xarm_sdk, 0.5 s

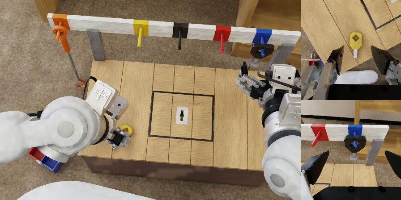R 557 -166 417, 90 13 -43, 14 -99 0, 98. L 361 137 304, 29 -12 -95, -38 -92 0, 53. Camera 90 -6 1184, 38 9 -92, 22 -97 0
right.set_servo_cartesian([556.6, -166.3, 417.0, 179.7, -64.8, 8.2])
right.set_gripper_position(850)
left.set_servo_cartesian([360.5, 137.1, 304.5, -180.0, -18.4, -22.6])
left.set_gripper_position(455)

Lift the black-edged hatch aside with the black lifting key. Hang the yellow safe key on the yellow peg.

right.set_servo_cartesian([578.5, -162.9, 405.5, 179.9, -64.8, 8.1])
right.set_gripper_position(643)
left.set_servo_cartesian([366.9, 133.4, 279.2, -180.0, -18.6, -22.7])
left.set_gripper_position(453)
